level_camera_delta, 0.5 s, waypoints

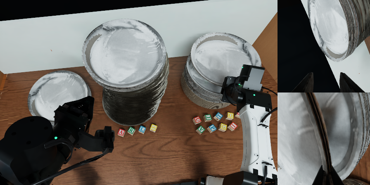R 357 654 367, 11 77 63, -16 64 -75, 4. L -134 391 173, 24 42 87, -36 88 -32, 31. Camera 912, -2 89 46, 100 2 0

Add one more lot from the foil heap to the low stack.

R499538497497503500496 L500500500500500500501
